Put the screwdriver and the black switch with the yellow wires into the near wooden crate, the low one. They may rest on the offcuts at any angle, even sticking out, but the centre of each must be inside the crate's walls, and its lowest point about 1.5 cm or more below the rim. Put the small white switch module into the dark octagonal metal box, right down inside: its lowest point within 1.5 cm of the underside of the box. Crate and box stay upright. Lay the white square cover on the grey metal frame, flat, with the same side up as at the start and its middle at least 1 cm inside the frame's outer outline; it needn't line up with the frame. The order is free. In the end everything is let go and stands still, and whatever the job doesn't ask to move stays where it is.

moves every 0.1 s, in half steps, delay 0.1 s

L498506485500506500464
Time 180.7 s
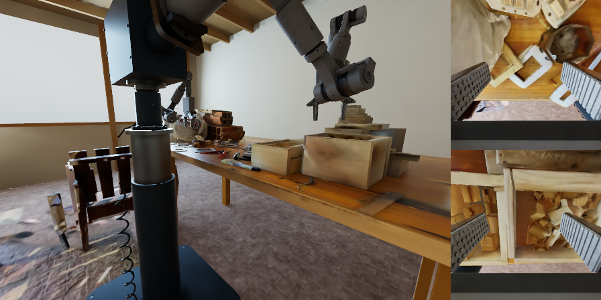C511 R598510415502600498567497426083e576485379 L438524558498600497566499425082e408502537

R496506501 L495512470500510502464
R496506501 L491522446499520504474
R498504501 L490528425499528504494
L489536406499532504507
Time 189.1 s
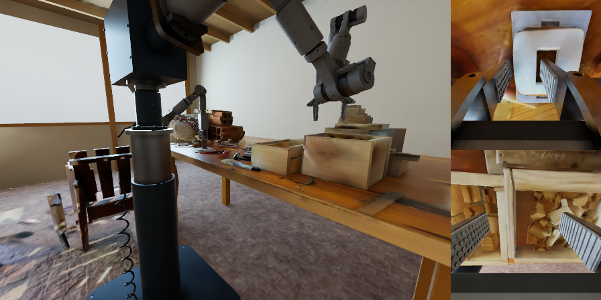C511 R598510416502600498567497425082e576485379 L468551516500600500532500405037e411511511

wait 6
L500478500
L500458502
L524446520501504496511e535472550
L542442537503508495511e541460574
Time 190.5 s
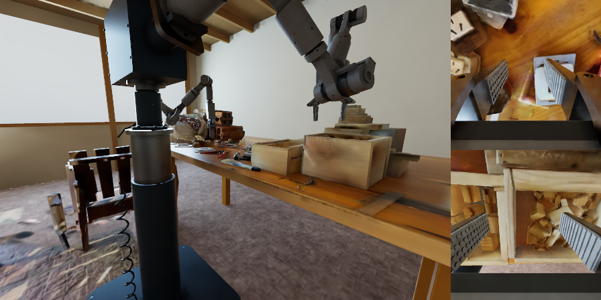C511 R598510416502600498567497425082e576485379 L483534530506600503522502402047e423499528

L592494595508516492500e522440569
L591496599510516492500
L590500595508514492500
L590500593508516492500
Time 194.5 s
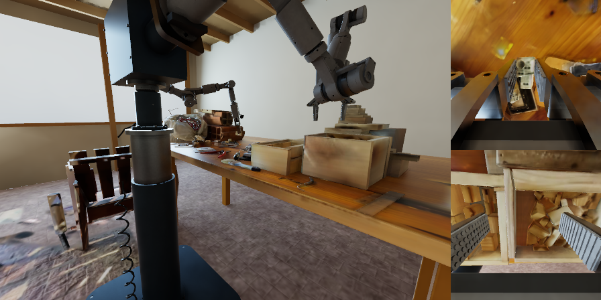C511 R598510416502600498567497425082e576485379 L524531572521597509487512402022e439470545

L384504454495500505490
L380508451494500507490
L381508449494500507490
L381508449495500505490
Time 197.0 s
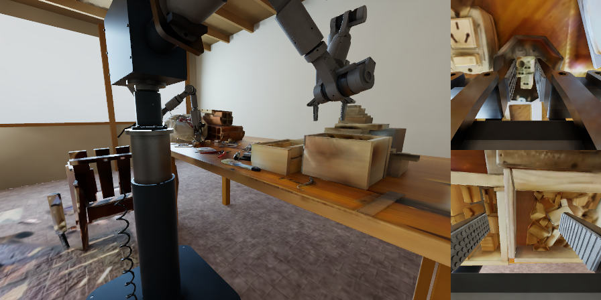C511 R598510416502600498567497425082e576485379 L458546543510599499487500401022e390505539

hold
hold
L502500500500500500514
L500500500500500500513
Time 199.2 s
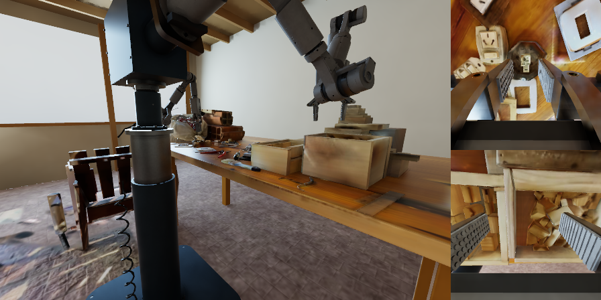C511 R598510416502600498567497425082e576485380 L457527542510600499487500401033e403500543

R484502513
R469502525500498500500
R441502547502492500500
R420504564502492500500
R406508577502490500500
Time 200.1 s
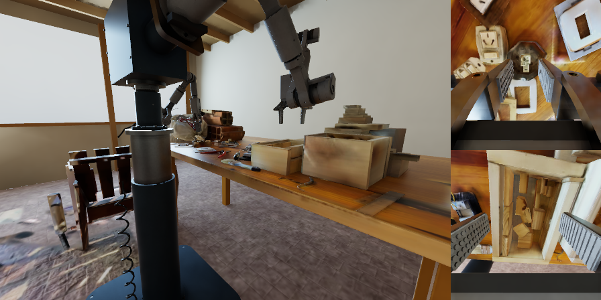C511 R568514439501600498573498432082e559488397 L457527542510600499487500401033e403500543

R397524581501488502500
R399526580501490502500
R400528578501490502500e446494536
R421548559502492500500e464504512
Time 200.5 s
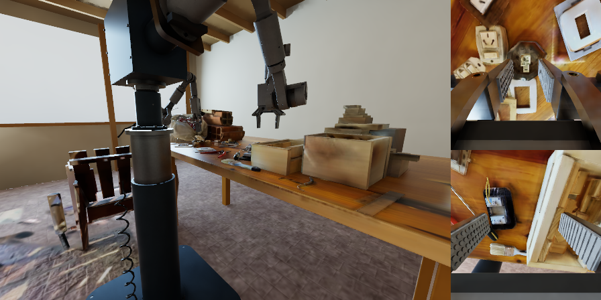C511 R548520457501600499578499437082e545490406 L457527542510600499487500401033e403500543

R447570540500494500500
R471590515
R491598502
R499574496e515522467
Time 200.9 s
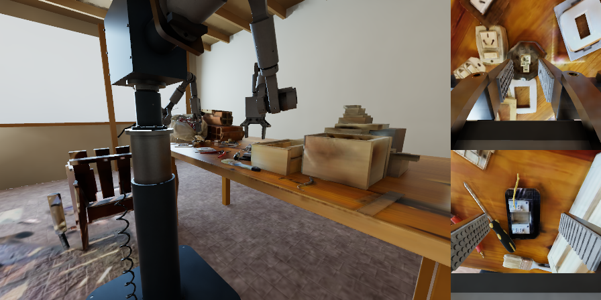C511 R538535465500600501580500440082e538493405 L457527542510600499487500401033e403500543

R497548495e524508477
R503522497
R500506498
hold
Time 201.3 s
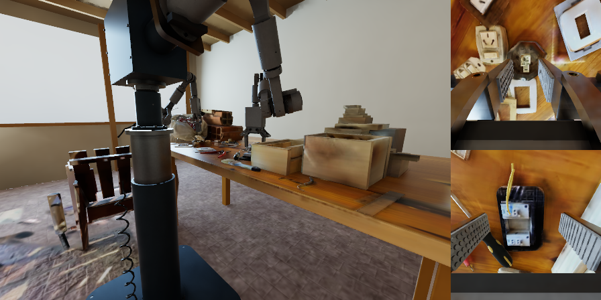C511 R538544465500600500580500440082e540496401 L457527542510600499487500401033e403500543

hold
R496514499500496500500
R494528500500494500500
R494532499500494500500
R494530499e517500488
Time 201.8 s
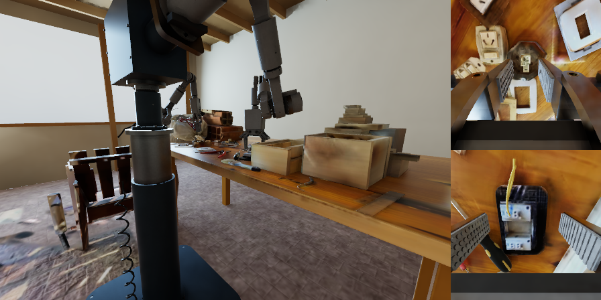C511 R537547465500600501582500442082e540497400 L457527542510600499487500401033e403500543

R496526499e523496489
R505522497
R502512499
R500504500
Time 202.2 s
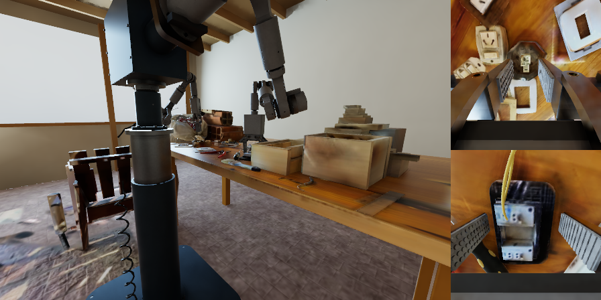C511 R537553465500600500582500443082e543497397 L457527542510600499487500401033e403500543

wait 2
R498502500
R498504501
R498504501
Re518490501
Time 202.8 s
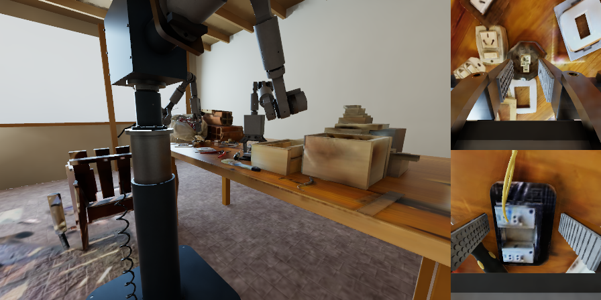C511 R537553465501600501582500443082e543497397 L457527542510600499487500401033e403500543

R500504500e523488500
R504506499
R500506500
R498504500
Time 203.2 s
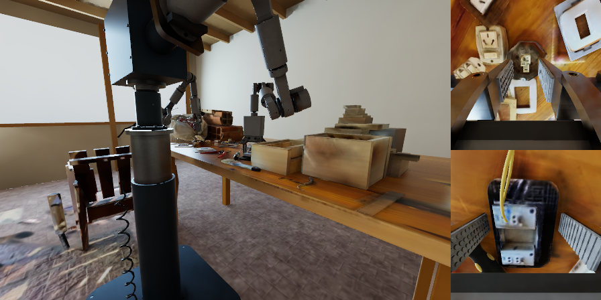C511 R536554465500600500582500443082e545497397 L457527542510600499487500401033e403500543

R500504500
R500504500e516490500
R500506500e518490501
R504504499
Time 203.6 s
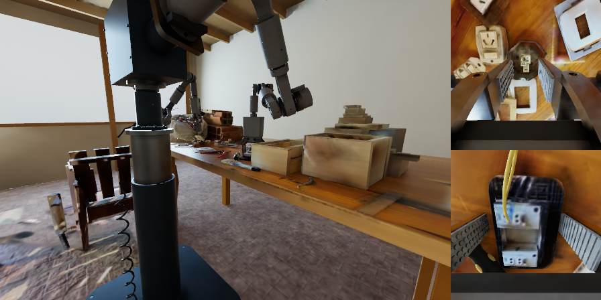C511 R536555465500600500583500443082e546496397 L457527542510600499487500401033e403500543

R500504500
R500504500
R500504500
R500504500e512492501
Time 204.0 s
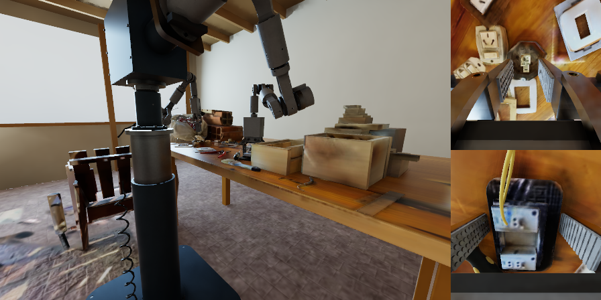C511 R536556465500600500582500443082e547496396 L457527542510600499487500401033e403500543

Re512492501
R500500500
R500500500
hold
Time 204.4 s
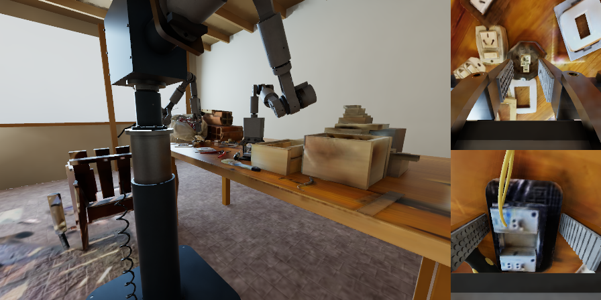C511 R536556465500600500583500444082e549495396 L457527542510600499487500401033e403500543

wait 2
R500498500500500500480
R500496500500500500480
R500498500500500500484
R500500500500500500488
R500500500500500500488
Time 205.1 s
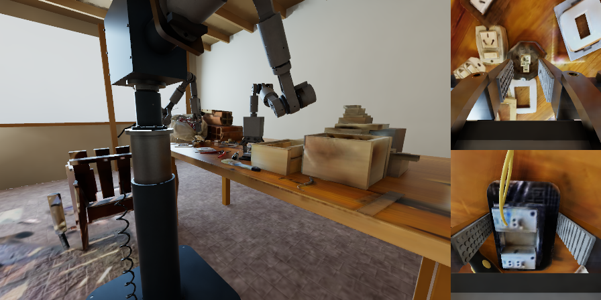C511 R536555466500600501583500444074e549494397 L457527542510600499487500401033e403500543

R500500498500500500488
hold
hold
hold
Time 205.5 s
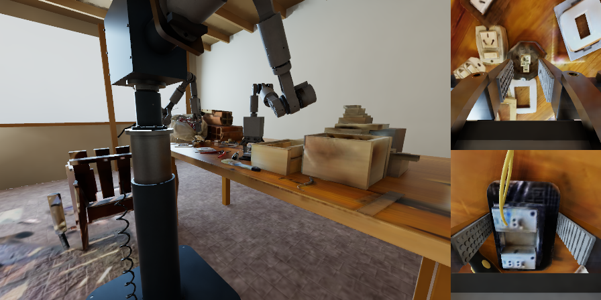C511 R536555465500600501582500443074e549494397 L457527542510600499487500401033e403500543

R500482500
R500462500
R500430500
R499400504
R502386507506490500490
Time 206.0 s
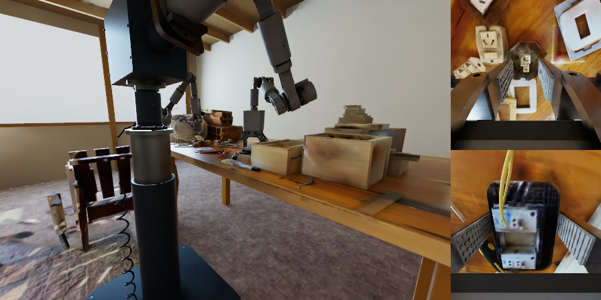C511 R536545464500600499582499443074e551491399 L457527542510600499487500401033e403500543

R502382507510478501490
R511406499515462500490
R517428492521448499490
R541460467523444500490
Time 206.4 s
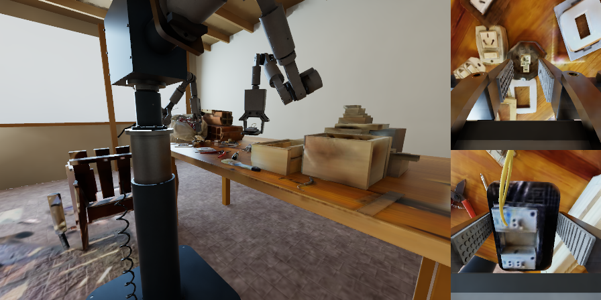C511 R536523464499600509593504464074e558484401 L457527542510600499487500401033e403500543

R562484450523444500490
R579500433523440500490
R585502426525434500490
R588504421525436500490
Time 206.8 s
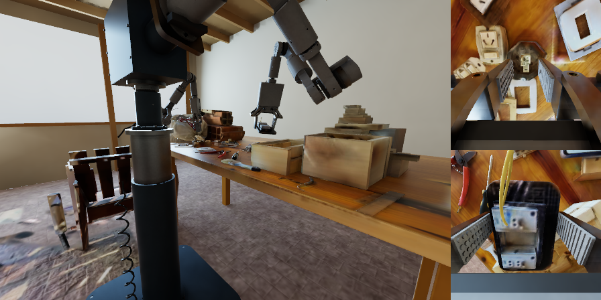C511 R548519454490596524599507512074e574484381 L457527542510600499487500401033e403500543

R585502423525438500490
R572516434519448499490
R559532445515458498490
R531550469508478500490
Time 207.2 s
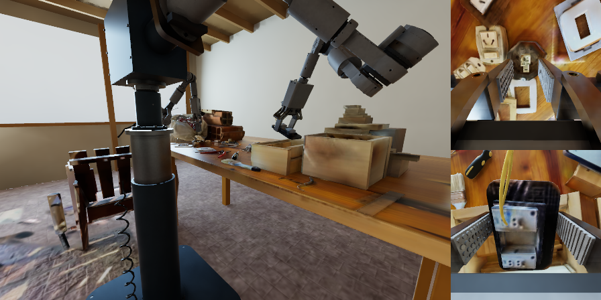C511 R564521440477592533583500556074e585483352 L457527542510600499487500401033e403500543

R512564484
R501556494
R499542498
R498530500
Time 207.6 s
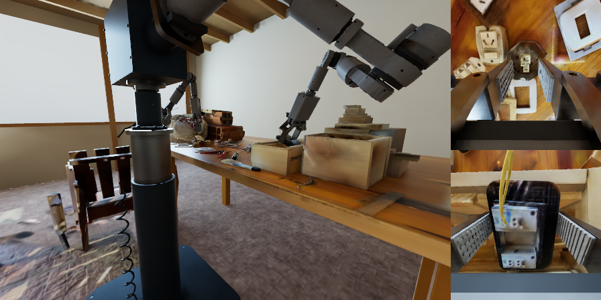C511 R567532437476591533580499560074e582486343 L457527542510600499487500401033e403500543

R498522500
R498510500
hold
hold
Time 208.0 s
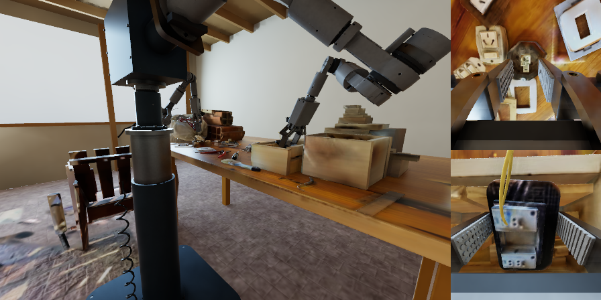C511 R567536437476591533580500560074e581488342 L457527542510600499487500401033e403500543

hold
R500500500500498500514
R500500500500500500507
R500500500500500500506
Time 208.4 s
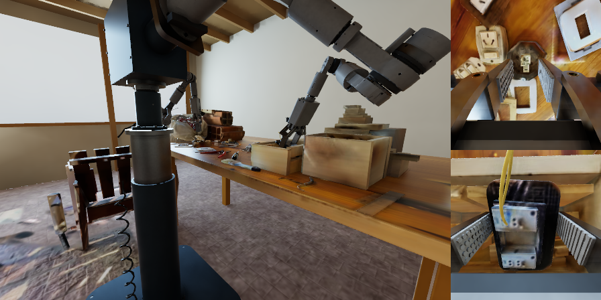C511 R567536437475591533580499560075e581488342 L457527542510600499487500401033e403500543

hold
hold
hold
hold
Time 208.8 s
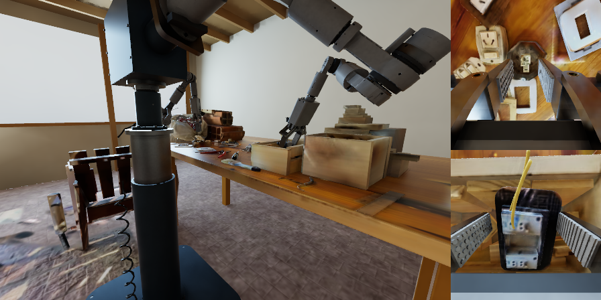C511 R567536437475591533580499560078e581488342 L457527542510600499487500401033e403500543

hold
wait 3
R500478502
R500458500
R501442502496510499500
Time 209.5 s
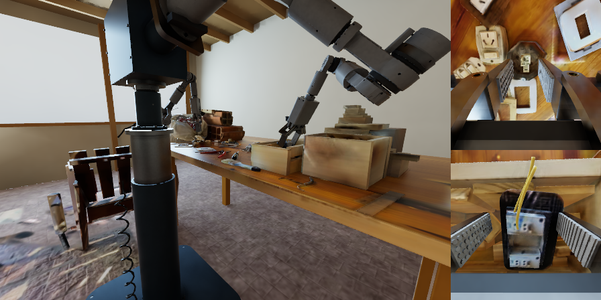C511 R566534436474591533579500561078e581487344 L457527542510600499487500401033e403500543

R500436502488522497500
R475456516485528494466
R454480528485534494466
R420492538477546494473
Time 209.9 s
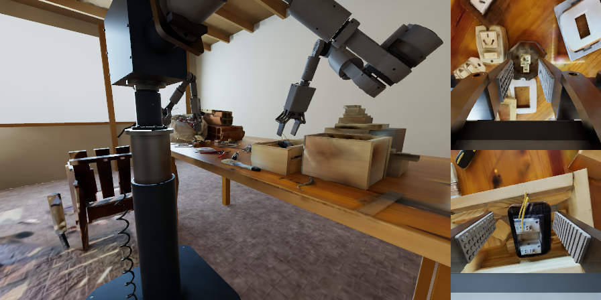C511 R564524438483595528590503544061e583483355 L457527542510600499487500401033e403500543

R400494547471556493493
R384492558471558493508
R381496557469562492500
R381516555477544494500
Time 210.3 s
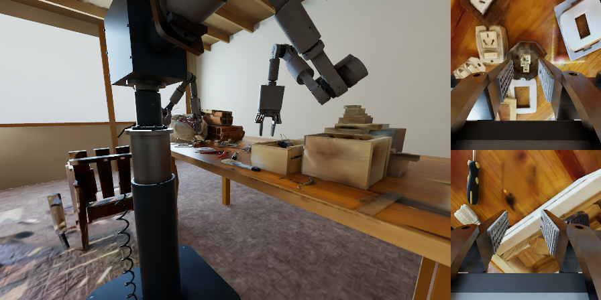C511 R544524446497599510600503498042e571485384 L457527542510600499487500401033e403500543

R385538554484526498500
R403554542492514500500
R419562533
R445548521
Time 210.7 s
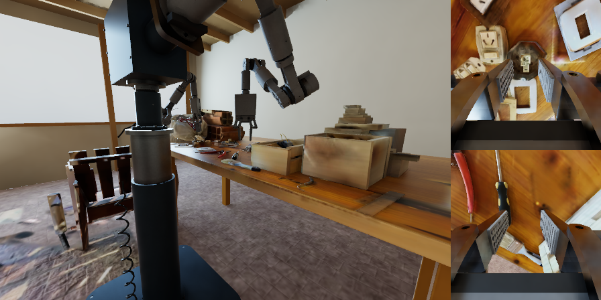C511 R523532457501600501598499480042e553487402 L457527542510600499487500401033e403500543

R465532510
R484514506
R496504501e505494503
Re508492502
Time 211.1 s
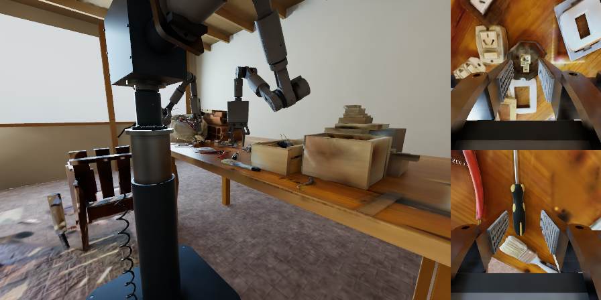C511 R517538459500600500598500480042e548490403 L457527542510600499487500401033e403500543

hold
hold
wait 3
R494520499498498500500
R490540498498496500500
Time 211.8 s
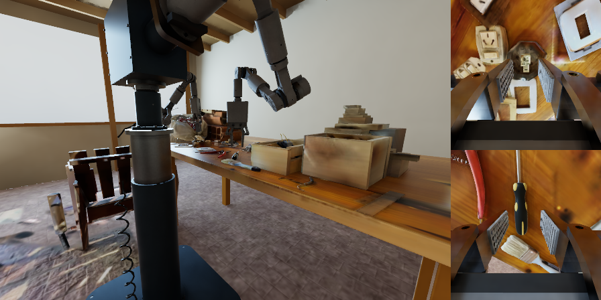C511 R516539459500600500598500480042e548490403 L457527542510600499487500401033e403500543

R490548498
R492554498
R497544497
R499530498e512500493
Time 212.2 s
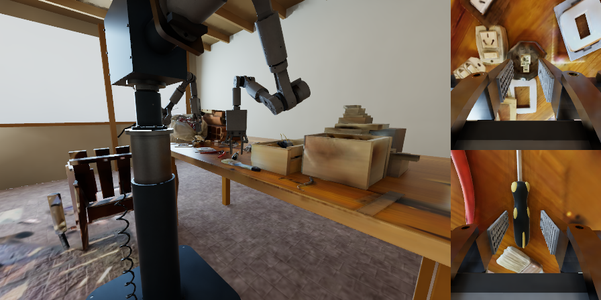C511 R515549459501600500598499481042e547492401 L457527542510600499487500401033e403500543

R500514498500498500467e513494499
R502502499500498500467
R500500500500500500476
R500500500500500500486
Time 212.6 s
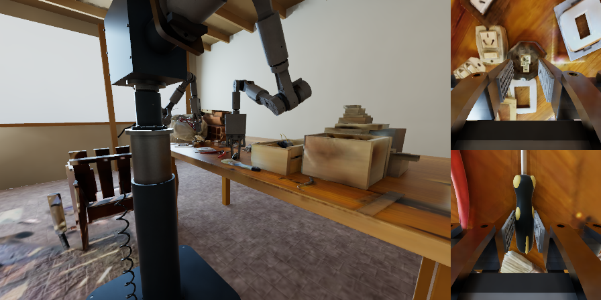C511 R514552459500600500598500482023e548492400 L457527542510600499487500401033e403500543

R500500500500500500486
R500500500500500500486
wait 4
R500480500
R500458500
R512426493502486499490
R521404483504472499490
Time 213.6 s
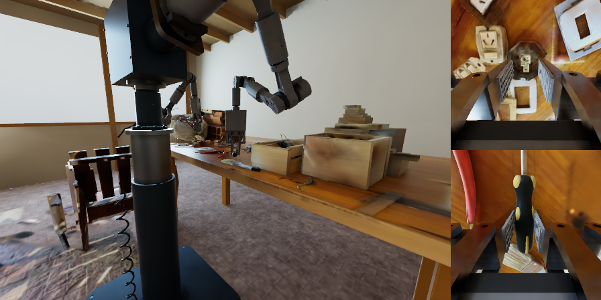C511 R515546458500600499599500484023e550490401 L457527542510600499487500401033e403500543

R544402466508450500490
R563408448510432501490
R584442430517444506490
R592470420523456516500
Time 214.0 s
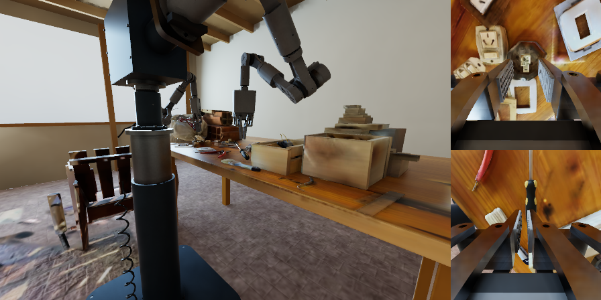C511 R524526449497600506597501524004e565482395 L457527542510600499487500401033e403500543

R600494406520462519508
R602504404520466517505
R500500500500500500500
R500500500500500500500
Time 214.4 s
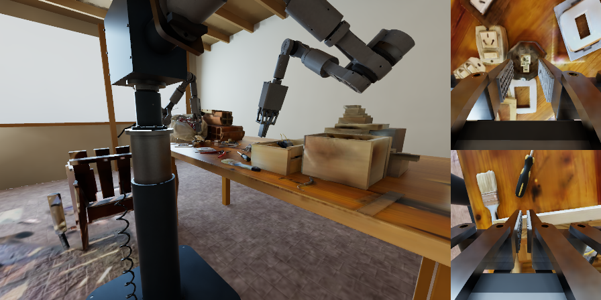C511 R540524434483597516588507547006e585479363 L457527542510600499487500401033e403500543

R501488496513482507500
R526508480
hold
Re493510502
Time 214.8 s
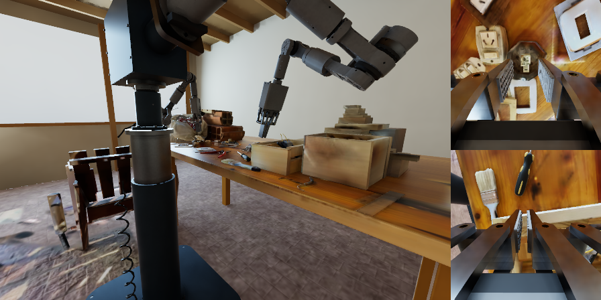C511 R541524434481596518586507551006e586478362 L457527542510600499487500401033e403500543

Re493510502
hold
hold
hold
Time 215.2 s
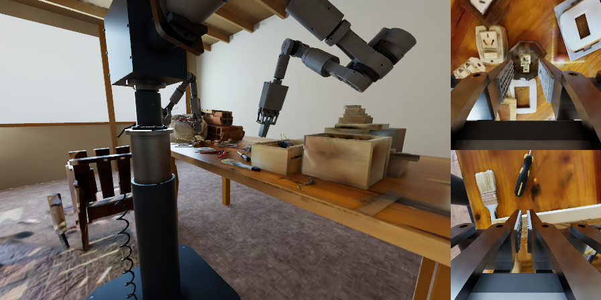C511 R541523434481596519586507551006e585479364 L457527542510600499487500401033e403500543

hold
R491500512495506497537
R482498524490514491537
R462496546483524485528
R450498560478532482508
